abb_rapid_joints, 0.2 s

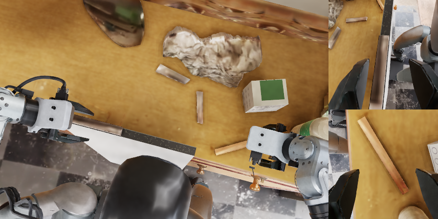R joints -35 -92 16 -23 29 24 75, 227 -192 93, 5 38 -92, 100 0 6, 62. L joints 122 70 121 -24 -83 -12 -80, 142 178 210, 9 -76 -64, -99 -13 1, 46. Camera 101 3 897, 17 5 -98, 29 -96 0
T_ROB_R: MoveAbsJ [-35.1,-92.0,16.1,-22.7,28.9,24.0,74.7], vmax, fine, tool0;
T_ROB_R: g_MoveTo 62.3;
T_ROB_L: MoveAbsJ [121.8,69.6,120.8,-24.4,-83.3,-11.8,-80.1], vmax, fine, tool0;
T_ROB_L: g_MoveTo 45.9;

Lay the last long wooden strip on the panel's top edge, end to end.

T_ROB_R: MoveAbsJ [-52.9,-84.1,32.2,-30.3,8.3,33.3,85.4], vmax, fine, tool0;
T_ROB_R: g_MoveTo 58.6;
T_ROB_L: MoveAbsJ [121.8,69.6,120.8,-24.4,-83.3,-11.7,-80.2], vmax, fine, tool0;
